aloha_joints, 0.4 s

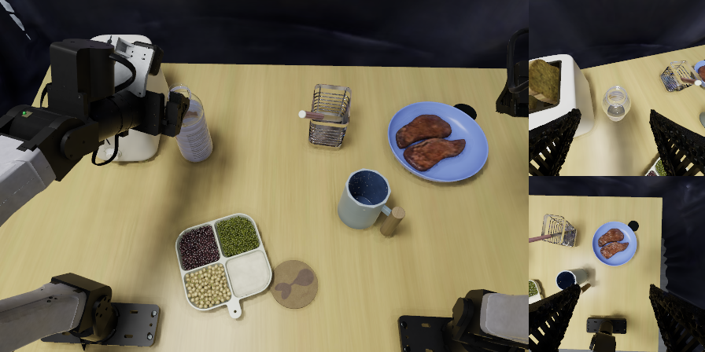R joints -13 78 98 -85 -6 -13, 275 -354 302, 42 2 -91, 1 -100 -2, 94. L joints -16 64 52 -24 1 0, 339 212 229, 77 -24 -59, -29 -96 0, 94. Camera -88 2 713, 50 4 -87, 5 -100 -2
[-0.274, 1.115, 0.910, -0.424, 0.014, 0.007, 1.00, -0.230, 1.365, 1.705, -1.482, -0.111, -0.220, 1.00]

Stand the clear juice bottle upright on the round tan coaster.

[-0.277, 1.113, 0.911, -0.382, -0.002, -0.004, 1.00, -0.230, 1.365, 1.705, -1.482, -0.111, -0.220, 1.00]
